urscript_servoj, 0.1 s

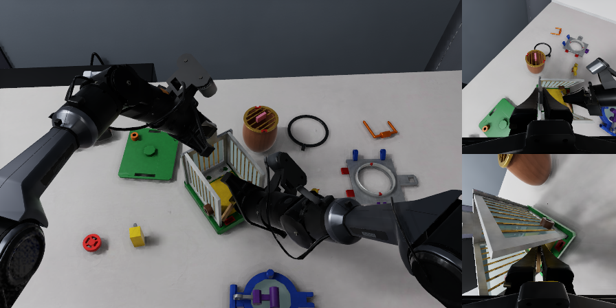R joints 43 113 -53 0 -12 73, 371 -23 42, 59 42 -69, -37 -63 -69, 7. L joints -30 120 -101 -34 49 55, 458 28 159, 32 -57 -76, -87 -49 0, 6. Camera -8 16 719, 59 -4 -81, -6 -100 0
servoj([0.7534, 1.9798, -0.9197, 0.0062, -0.2037, 1.2720]) # right
rq_move(237) # right
servoj([-0.5167, 2.0996, -1.7562, -0.5860, 0.8548, 0.9626]) # left
rq_move(240) # left

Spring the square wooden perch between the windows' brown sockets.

servoj([0.7746, 1.9825, -0.9223, 0.2768, -0.2103, 1.0900]) # right
rq_move(255) # right
servoj([-0.5177, 2.1113, -1.7604, -0.5721, 0.8679, 0.9531]) # left
rq_move(255) # left
